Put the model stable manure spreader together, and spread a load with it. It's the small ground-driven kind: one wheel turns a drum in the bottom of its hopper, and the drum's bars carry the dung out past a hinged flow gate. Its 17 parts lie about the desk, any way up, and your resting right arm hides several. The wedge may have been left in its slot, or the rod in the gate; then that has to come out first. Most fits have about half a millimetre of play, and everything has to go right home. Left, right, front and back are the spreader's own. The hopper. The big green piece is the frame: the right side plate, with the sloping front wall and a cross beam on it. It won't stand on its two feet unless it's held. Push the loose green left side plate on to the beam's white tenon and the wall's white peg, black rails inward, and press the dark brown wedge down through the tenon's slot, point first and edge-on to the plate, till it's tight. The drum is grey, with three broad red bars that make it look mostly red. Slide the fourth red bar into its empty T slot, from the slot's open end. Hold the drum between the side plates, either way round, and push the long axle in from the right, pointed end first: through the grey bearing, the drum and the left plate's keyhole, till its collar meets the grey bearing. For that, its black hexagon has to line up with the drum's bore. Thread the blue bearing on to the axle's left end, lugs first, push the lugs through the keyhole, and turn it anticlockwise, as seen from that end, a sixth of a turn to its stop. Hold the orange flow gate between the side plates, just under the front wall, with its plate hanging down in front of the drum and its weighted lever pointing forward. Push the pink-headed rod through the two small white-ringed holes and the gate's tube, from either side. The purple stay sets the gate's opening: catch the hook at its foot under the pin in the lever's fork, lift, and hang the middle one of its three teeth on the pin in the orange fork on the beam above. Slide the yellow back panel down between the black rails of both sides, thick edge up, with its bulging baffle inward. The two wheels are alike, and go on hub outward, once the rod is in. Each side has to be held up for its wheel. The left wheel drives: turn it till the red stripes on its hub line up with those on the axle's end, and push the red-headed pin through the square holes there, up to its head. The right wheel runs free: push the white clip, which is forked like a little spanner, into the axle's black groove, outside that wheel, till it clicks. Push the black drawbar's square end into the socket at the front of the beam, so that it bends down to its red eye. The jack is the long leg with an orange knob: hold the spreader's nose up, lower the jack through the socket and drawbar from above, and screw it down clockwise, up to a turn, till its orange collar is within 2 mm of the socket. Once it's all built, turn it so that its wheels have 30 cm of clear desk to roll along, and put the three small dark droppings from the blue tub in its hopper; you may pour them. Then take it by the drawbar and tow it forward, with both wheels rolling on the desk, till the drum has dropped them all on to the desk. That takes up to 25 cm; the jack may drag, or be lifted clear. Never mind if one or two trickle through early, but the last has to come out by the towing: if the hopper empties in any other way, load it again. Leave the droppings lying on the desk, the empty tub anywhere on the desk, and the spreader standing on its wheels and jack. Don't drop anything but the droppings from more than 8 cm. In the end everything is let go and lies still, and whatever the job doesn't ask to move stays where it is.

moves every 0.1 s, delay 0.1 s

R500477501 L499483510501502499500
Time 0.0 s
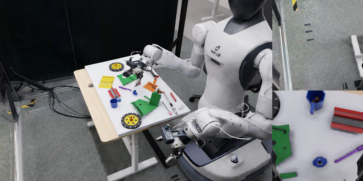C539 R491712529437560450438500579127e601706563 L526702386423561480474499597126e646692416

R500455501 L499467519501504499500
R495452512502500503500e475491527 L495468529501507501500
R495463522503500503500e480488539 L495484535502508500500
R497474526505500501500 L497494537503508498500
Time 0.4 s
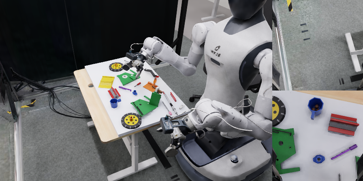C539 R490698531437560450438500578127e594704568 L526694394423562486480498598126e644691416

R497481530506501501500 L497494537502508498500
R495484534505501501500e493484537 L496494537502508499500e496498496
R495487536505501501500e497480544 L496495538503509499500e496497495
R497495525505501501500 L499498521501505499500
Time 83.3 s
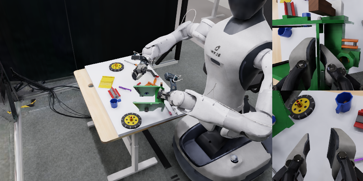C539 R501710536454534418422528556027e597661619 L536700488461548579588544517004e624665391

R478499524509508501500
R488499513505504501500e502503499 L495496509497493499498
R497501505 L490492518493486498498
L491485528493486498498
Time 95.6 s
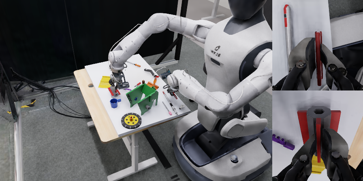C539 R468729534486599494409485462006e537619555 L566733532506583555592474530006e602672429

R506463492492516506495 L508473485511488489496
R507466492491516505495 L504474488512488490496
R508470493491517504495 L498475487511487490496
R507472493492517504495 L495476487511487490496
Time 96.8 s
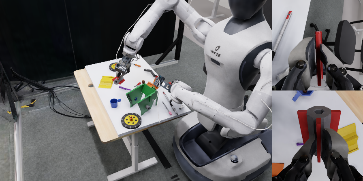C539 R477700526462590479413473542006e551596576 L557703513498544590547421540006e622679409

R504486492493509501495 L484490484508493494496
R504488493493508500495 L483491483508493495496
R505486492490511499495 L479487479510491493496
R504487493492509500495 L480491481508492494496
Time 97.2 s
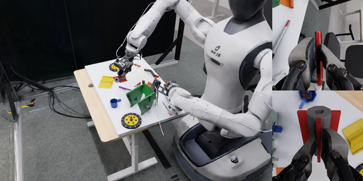C539 R480696523458587475423481561006e554596582 L548696504490530595533411532006e625681408

R504488493492508499495 L479492482508492494496e504505505
R505488492491510498495 L476489480510491493496
R504488493492509499495 L477490480509492494496
R504488493491508499495e506507516 L476492481508493495496
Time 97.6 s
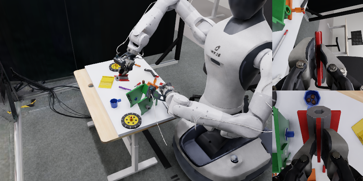C539 R482693522457586472431488571006e556597586 L541693498482521596523406525006e626682409

R505488492490509499495e506509518 L472491481510492495496
R505489493490508498495 L473491482509492495496
R505488491489508497495 L471493485507493496496
R505487492487510497495 L466493488507494496496
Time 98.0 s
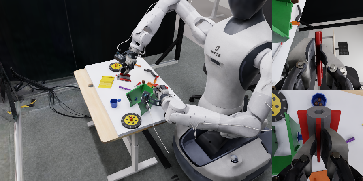C539 R484691520456584467440501580006e558600592 L530689491474511596514402515006e624682410

R504488493490507499495 L475494492505496497496
R505489493489506498495 L489498496502498499496
R506488491486509496495 L497499499e500502505
R507487491484509494495
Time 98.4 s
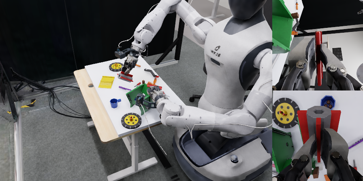C539 R487688518456580459451517586006e561605599 L523688488470507595511401511006e620681413

R507487490483508494495
R506487491482508495495
R507488491482507495495
R508490492482506494495
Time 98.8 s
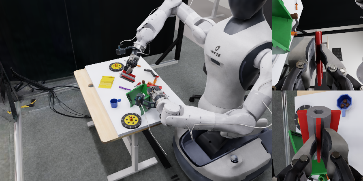C539 R490685514457572446464541584006e565614606 L522688488470507595511401511006e620681414

R508491492482505494495
R507492492481503494495e513540516
R507493492481503494495e513545514
R507493492481502494495
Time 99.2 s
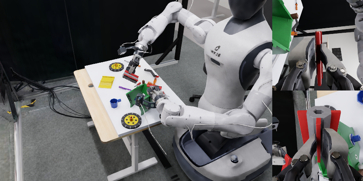C539 R494683511459559430476567570006e570631613 L522688488470507595511401510006e620681414

R507493491481501495495
R507496493480500495495
R507497494480499495495
R506498494480499495495
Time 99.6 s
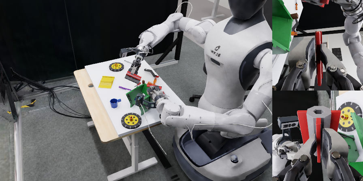C539 R497682508463542417481584551006e576647616 L522688488470507595511401510006e620681414

R506500494481498495495
R507504494482497495495
R506503494481497496495
R505504495482496497495
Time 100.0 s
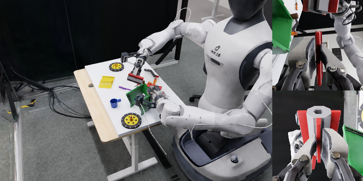C539 R501683505469520407486596526006e579658614 L522688488470507595511401510006e620681414

R503504496485496498495
R501503497488497499495
R500500498494499500495
R500499498494499500495
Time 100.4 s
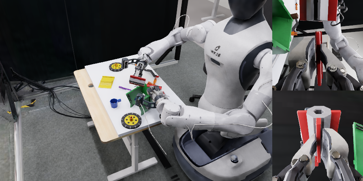C539 R503686504474503403488599507006e581669610 L522688488470507595511401510006e620681414

R501498498492498500495
R501502497491498499495
R501501498490498499495
R500500498493498499495
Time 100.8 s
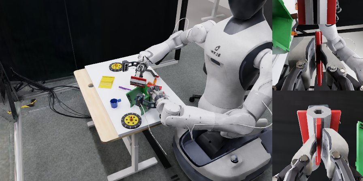C539 R504687503477493403489599496006e582674607 L522688488470507595511401510006e620681414

R498498499
R497495500
R498495500
R499496500
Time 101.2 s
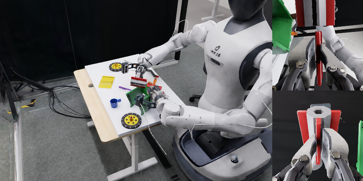C539 R505688502478490403490599492006e582677605 L522688488470507595511401510006e620681414

R499496500
R499496500
R499496500
R499496500
R498497501
R498497501
R499498500
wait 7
L498501500503500499496
L497501500506500498496
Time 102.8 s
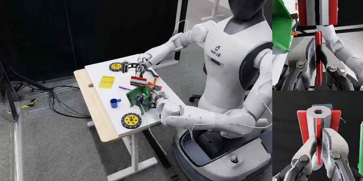C539 R504687502478489403489599491006e582677605 L522688488470506595510401510006e620681414

L497501500504500499496
hold
hold
hold
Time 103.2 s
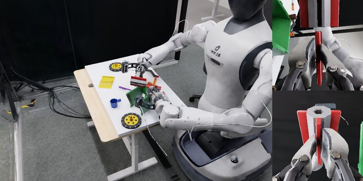C539 R504687502478489403489599491006e582677605 L522688488470503595509401506006e619681416

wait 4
L499499500
L498499501
hold
hold
hold
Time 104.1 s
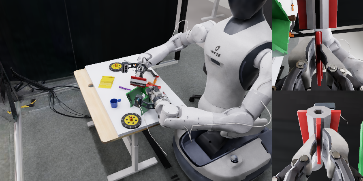C539 R504687502478489403489599491006e582677605 L521688488470502595509401506006e618681416

hold
L499500500
L498500500
L497500501501500500496
L497500501
L496500501
L494499501
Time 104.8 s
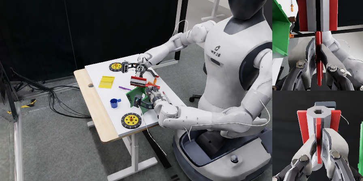C539 R504687502478489403489599491006e582677605 L520688489470502595509401505006e617681417

L493499501
L493499501
R502501499 L495500501
R504501499 L497500500
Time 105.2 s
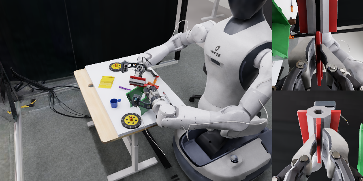C539 R503687503477489403489599492006e582677605 L518688489471502596509401505006e615680418

R505501498
R505501498
R505501498
R505501498
R505501498
R505501498
R505501498
R504501498
R504501498
R504501498
R504501498
R504501498
R503501499
R503501499
R503501499
R502501499
R502501499
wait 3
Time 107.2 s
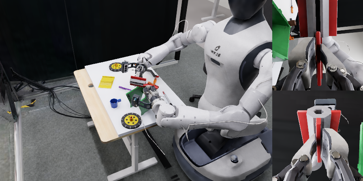C539 R504687502478489403489599491006e582677605 L517688489470502595509401505006e614679418

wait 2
L494499501
L489499502
L485498503
L485498503
L492499502501500500514
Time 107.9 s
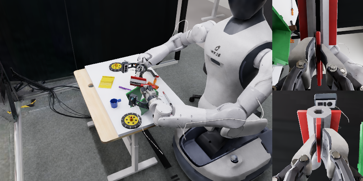C539 R504687502478489403489599491006e582677605 L513687490470502595509401505006e611677420

L498500501501500500511
R498500501 L501500500500501500508
R498500501 L502499502
R498500501 L502499502
